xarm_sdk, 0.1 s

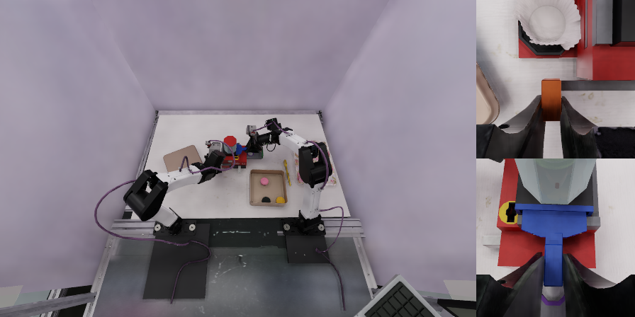R 392 -39 112, 1 90 -44, 100 -1 -2, 16. L 311 130 67, 74 -1 -68, -2 -100 -1, 16. Camera -164 14 945, 51 -1 -86, 0 -100 1
right.set_servo_cartesian([392.1, -39.5, 111.7, -177.9, -63.7, 87.3])
right.set_gripper_position(155)
left.set_servo_cartesian([311.3, 130.3, 66.7, -178.9, -47.5, -2.1])
left.set_gripper_position(159)

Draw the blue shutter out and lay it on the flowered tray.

right.set_servo_cartesian([389.9, -50.5, 111.4, -177.8, -63.9, 87.6])
right.set_gripper_position(0)
left.set_servo_cartesian([313.0, 130.5, 70.5, -179.1, -49.0, -1.9])
left.set_gripper_position(0)
